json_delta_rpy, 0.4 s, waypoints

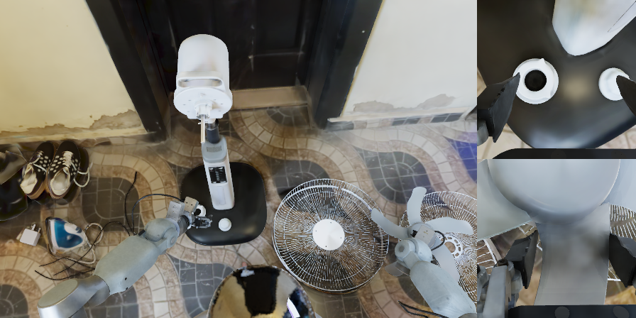R 312 -604 113, 19 -42 -89, -65 -73 21, 58. L 515 158 120, 47 -35 -81, -46 -88 11, 87. Camera 45 19 1564, 43 -1 -91, -7 -100 -2

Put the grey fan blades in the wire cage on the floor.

{"right": {"position": {"x": -7.5, "y": -65.8, "z": 1.1}, "rotation": {"roll": -0.2, "pitch": -0.2, "yaw": -8.4}, "grip": 0.18}, "left": {"position": {"x": 13.3, "y": 37.7, "z": -25.8}, "rotation": {"roll": 5.7, "pitch": -3.1, "yaw": -7.2}, "grip": 0.95}}
